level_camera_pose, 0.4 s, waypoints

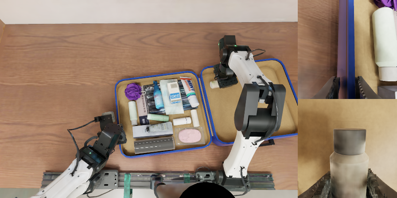R 310 851 382, 19 98 1, 22 -3 -97, 33. L -142 870 189, 16 75 64, 94 -31 12, 15. Camera 914, -2 94 34, 100 2 0
R577713346519598501522497403033 L464718297516575564594469512015

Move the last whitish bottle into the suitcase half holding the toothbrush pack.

R567697341518598507540499408026 L464718297516575564594469512008
